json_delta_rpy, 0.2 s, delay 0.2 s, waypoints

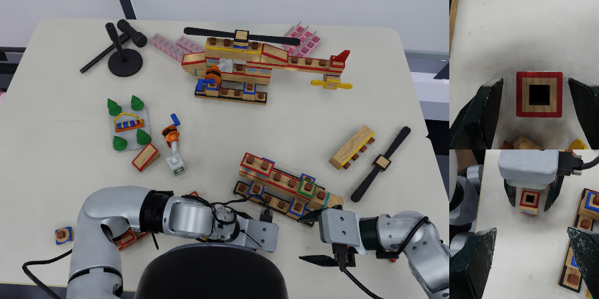R 149 -146 135, 2 76 -65, 100 -4 -1, 60. L 155 -59 31, -11 -48 -87, -97 22 0, 55. Camera 63 -5 700, 42 1 -91, 1 -100 0

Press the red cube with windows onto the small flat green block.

{"right": {"position": {"x": 0.5, "y": -0.7, "z": 0.6}, "rotation": {"roll": 0.2, "pitch": -0.4, "yaw": -0.1}, "grip": 0.75}, "left": {"position": {"x": 0.4, "y": 0.1, "z": -11.9}, "rotation": {"roll": -0.1, "pitch": 0.2, "yaw": -0.1}, "grip": 0.69}}
